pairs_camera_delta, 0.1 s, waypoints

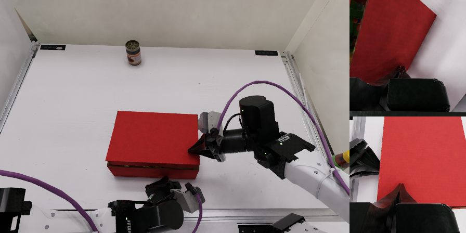R 46 92 589, -94 14 31, 3 -87 49, 0. L -24 191 656, 43 -37 82, 39 90 20, 3. Camera 702, 4 -51 -86

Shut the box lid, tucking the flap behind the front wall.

R: position x=+2 y=+10 z=+11 rotation rx=-0.7 ry=+1.3 rz=-0.2 | L: position x=-1 y=+1 z=+0 rotation rx=+0.0 ry=-0.3 rz=+0.2 grip=-1
